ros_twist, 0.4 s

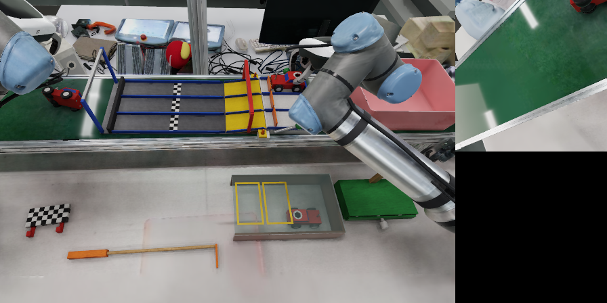R 799 -317 278, 9 46 -88, 100 -4 8, 38, tips -20 112 195, -18 164 196, -17 126 121, -38 126 106, -58 118 91. L 754 398 378, 6 21 -98, 96 -29 0, 72, tips 5 94 199, 0 178 200, 8 123 121, 30 123 107, 51 116 93. Camera 183 -26 823, 52 -8 -85, -7 -100 5

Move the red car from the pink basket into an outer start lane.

right_twist: {linear: {x: 0.001, y: 0.000, z: 0.002}, angular: {x: 0.00, y: 0.00, z: 0.00}}
right_gripper: {position: 0.050}
right_thumb: {thumb_x: 0.000, thumb_y: 0.000, thumb_z: 0.000}
right_index: {index_x: 0.000, index_y: 0.000, index_z: 0.000}
right_middle: {middle_x: 0.000, middle_y: 0.000, middle_z: 0.000}
right_ring: {ring_x: 0.000, ring_y: 0.000, ring_z: 0.000}
right_little: {little_x: 0.000, little_y: 0.000, little_z: 0.000}
left_twist: {linear: {x: 0.000, y: 0.000, z: 0.000}, angular: {x: 0.00, y: 0.00, z: 0.00}}
left_gripper: {position: 0.070}
left_thumb: {thumb_x: 0.000, thumb_y: 0.000, thumb_z: 0.000}
left_index: {index_x: 0.000, index_y: 0.000, index_z: 0.000}
left_middle: {middle_x: 0.000, middle_y: 0.000, middle_z: 0.000}
left_ring: {ring_x: 0.000, ring_y: 0.000, ring_z: 0.000}
left_little: {little_x: 0.000, little_y: 0.000, little_z: 0.000}
